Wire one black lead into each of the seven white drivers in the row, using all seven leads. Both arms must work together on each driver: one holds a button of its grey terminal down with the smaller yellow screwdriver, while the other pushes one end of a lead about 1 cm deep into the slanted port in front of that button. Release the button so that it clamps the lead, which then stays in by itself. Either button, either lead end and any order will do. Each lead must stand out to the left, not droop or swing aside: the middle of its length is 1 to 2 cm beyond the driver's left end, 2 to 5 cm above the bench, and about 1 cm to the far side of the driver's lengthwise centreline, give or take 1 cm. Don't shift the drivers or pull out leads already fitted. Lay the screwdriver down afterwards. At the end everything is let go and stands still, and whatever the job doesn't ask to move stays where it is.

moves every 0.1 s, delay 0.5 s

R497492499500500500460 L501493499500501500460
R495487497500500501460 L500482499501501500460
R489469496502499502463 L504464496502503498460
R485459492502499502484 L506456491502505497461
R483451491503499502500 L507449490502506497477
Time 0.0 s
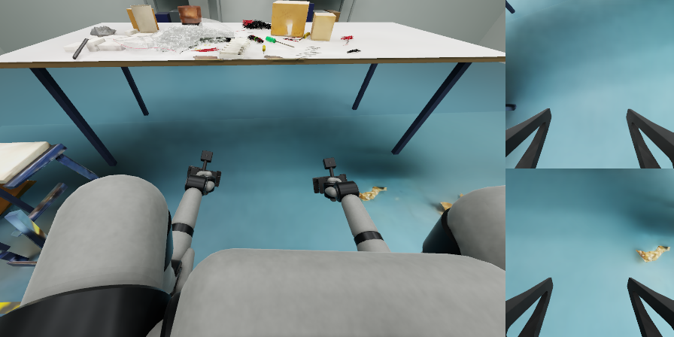C547 R585661381513568572598480501089e573605265 L447656388489564576597522495089e454604269

R482450491503500502500e493505493 L504447490502505498492
R482450491502500502500e491504497 L506446490503505498500
R480450492502499503500 L508446490502505497500
R479447494503498503500 L507447490502506497500
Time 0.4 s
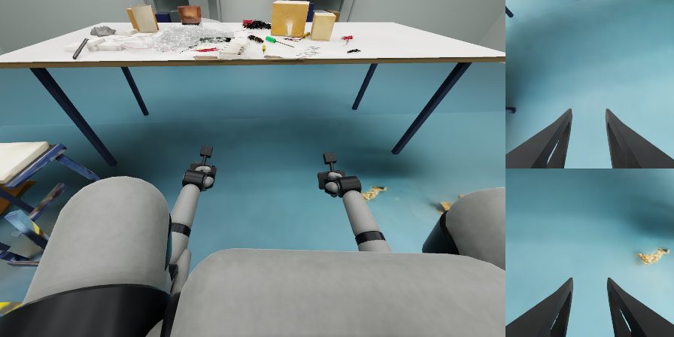C547 R580648381511567574598482502037e573606263 L451643386495563577598519491024e451604267

R480446494503499503500 L508444491503506498500
R480443496504499503500 L507442491503505498500
R479443496504499502500 L508439493503506497500
R480444495504499502500 L508439493504506498500
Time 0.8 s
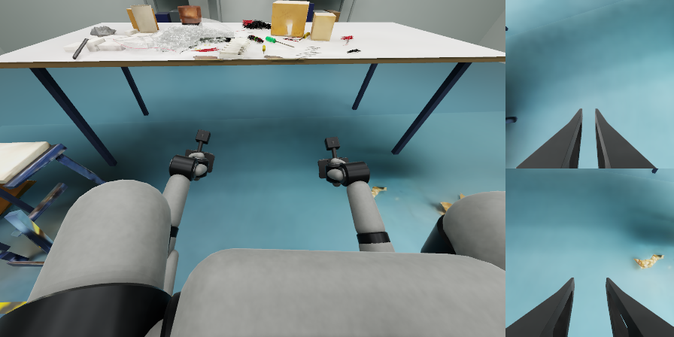C547 R574629378509565576599484502037e572607262 L453625383502562579598516485015e447603264

R479443496504499503500 L509440493504506498500
R480442496504499503500 L510440492503506497500
R479442497506498503500 L508439492503506498500
R491462497502500501500 L505459495503503499500e490466498
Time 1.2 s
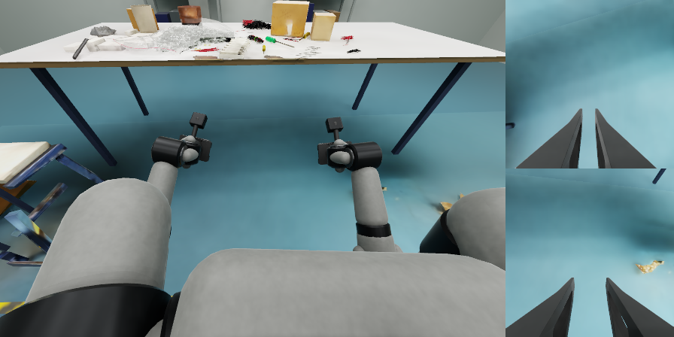C547 R565604375505562579599488503037e569605267 L457602377513561578597510476015e442600266

R491461497503500501500 L504455496503503499500
R491472497500500501500 L500470496
R489463496502500501500 L502460495502503499500
R494474496499501501500 L504469496e486463490
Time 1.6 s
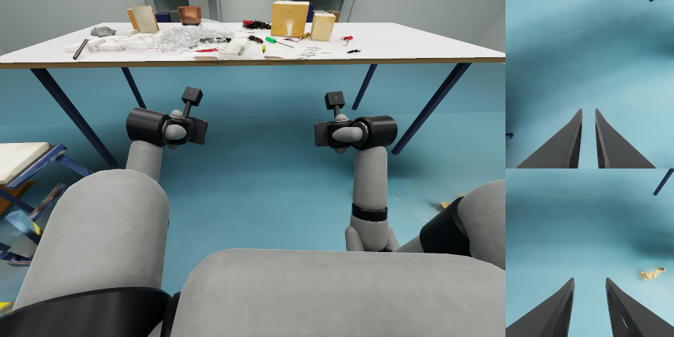C547 R555583373500557582600492505037e565601274 L461582373523558578595506468015e439594270

R488463497502500502500 L500458495503501500500
R494473496499501500500 L500471495
R487463498501499501500 L500460495501502500500
R495473496499500501500 L500471496e486460490
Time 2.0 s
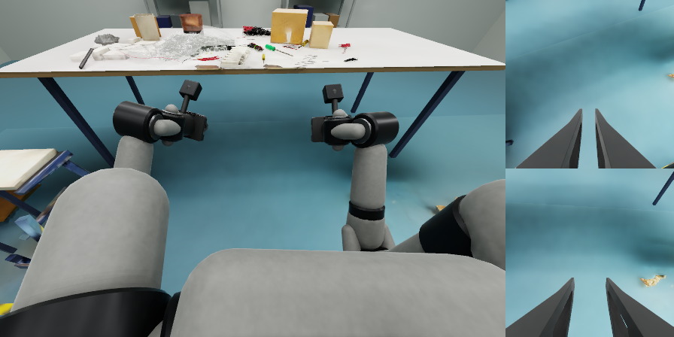C546 R555579373499554584600493505037e566599277 L468578372529556578593503463015e440590271

R487463499501500502500 L501458495503502500500
R493471497499501501500 L501469497
R496483495499499501500 L496483500
R494473497 L500471496501501500500
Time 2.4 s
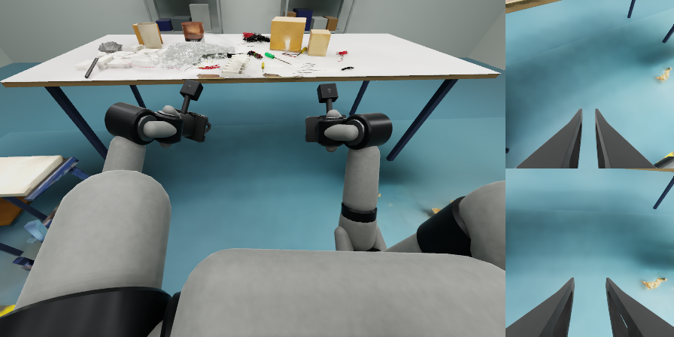C547 R546581375498553585600495505037e557603279 L464580374533554578592503460015e430592272

R495477497 L503474495
R496482497502500501500 L498479500
R494471499 L500468497502501500500
R493478496 L502474495
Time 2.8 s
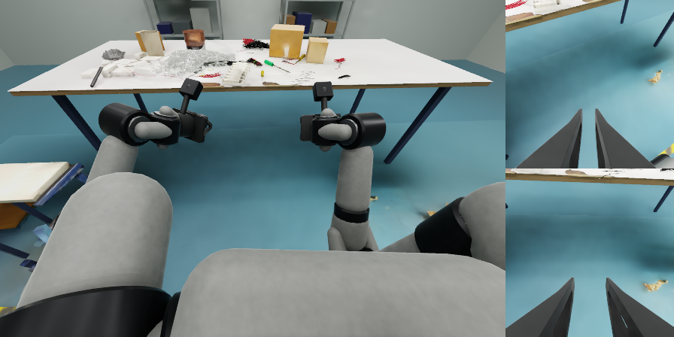C547 R542578368497552585600497506037e553601271 L464576366535551578591503458015e424585262

R496481497502499502500 L498481500
R494471498 L500469497502501500500
R495479496 L503474495
R496481497502500502500 L497483500
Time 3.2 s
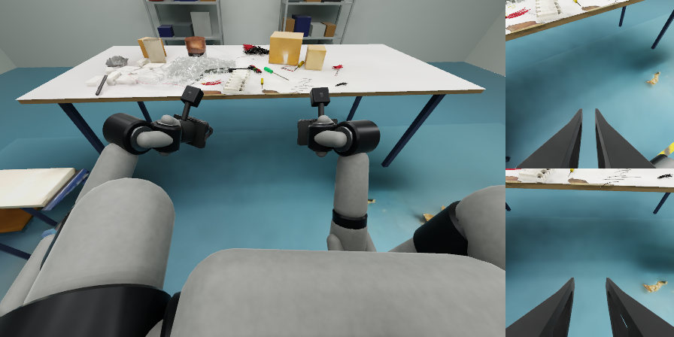C546 R540579372497552585600497505037e553601274 L466578369539551577589501454015e421583264

R494474497 L501472497501501500500
R495480494500500500500 L504475495
R488462498 L502462495502502500500
R496475496501500501500 L501471497
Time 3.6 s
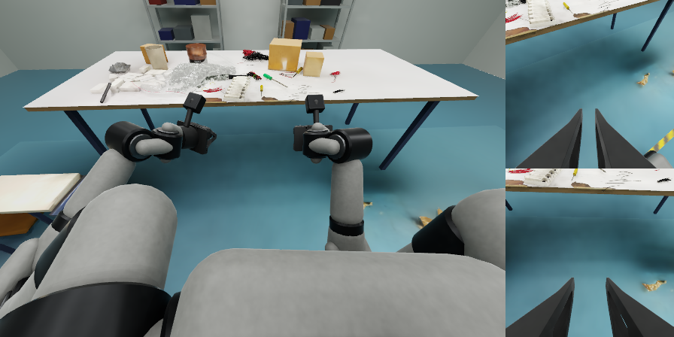C547 R536580370495551586600498507037e552601269 L467579365542550576588499452015e417578257

R494478496 L499480498500501503500e497461495
R497482495501500501500 L501482497e505478494
R498487497e504479489 L502484498
R500493498 L500489499
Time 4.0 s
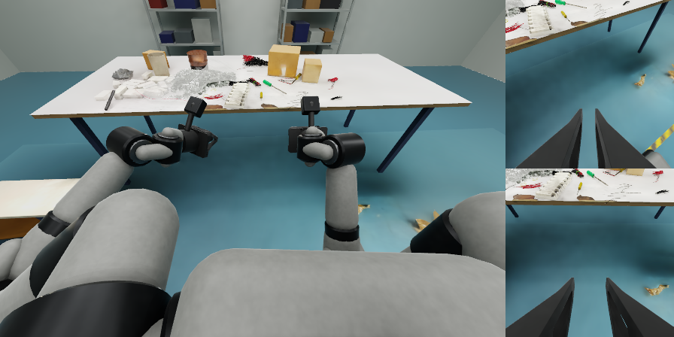C547 R539581367495549587600498507037e555602265 L474580362546547575586497450015e418572253

R502500499 L500495499e502499497
R502501499 L500498500e502502498
L500497501
L501497500
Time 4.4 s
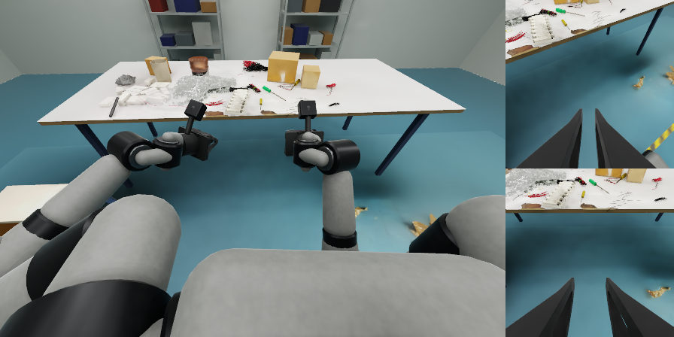C547 R534587365493547588600501507037e552607261 L472586361545548575586500449015e413572251

R502500501 L501498500
L500498500
L500498500
L500498500
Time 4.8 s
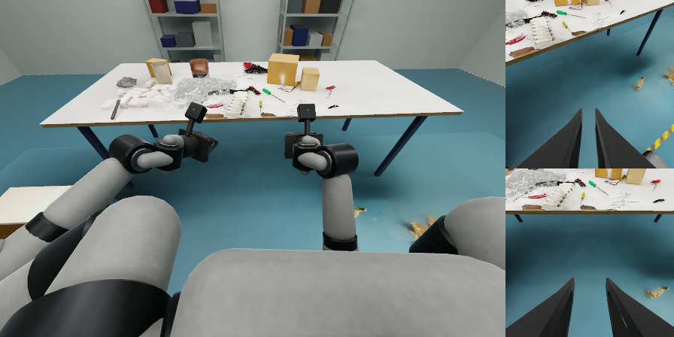C547 R535590363494547588600500507037e554609258 L473589360545548575586500449015e414574250

hold
hold
hold
B505501501
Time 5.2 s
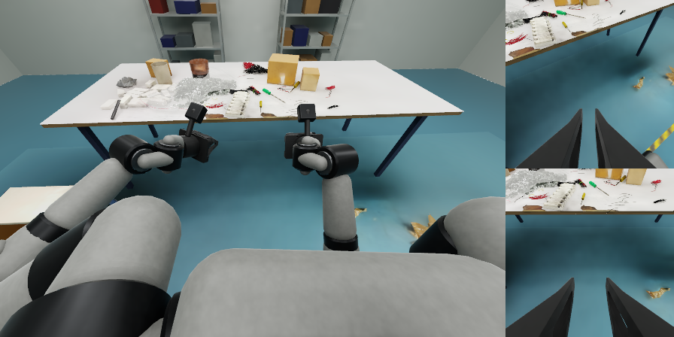C547 R536590363494547588600500507037e554609259 L473589360545548575586500449015e414575250

B509502500
B514503500
B517504500
B518504500
B519504499
B519504499
B519505500
B518505500
B518505500
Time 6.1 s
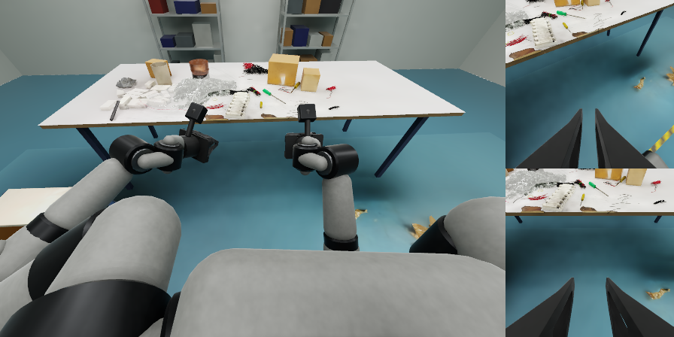C547 R529590367494547588600500507037e548609262 L466589363545548576586500449015e408574253

B518504499
B518504499
B519504500
B519504500
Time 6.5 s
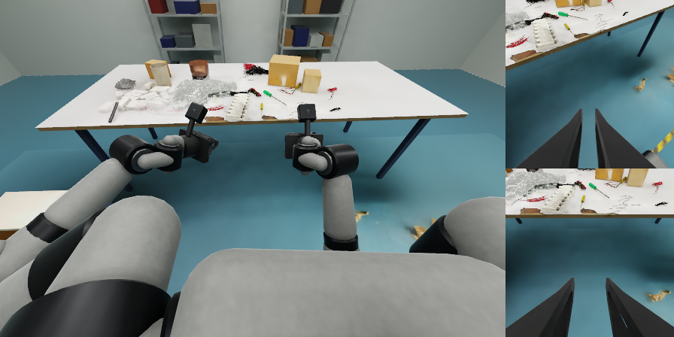C546 R531588368494547588600500506037e550607263 L469587365546548575586500448015e410572255

B519505500
B518505499
B518505499
B518504499
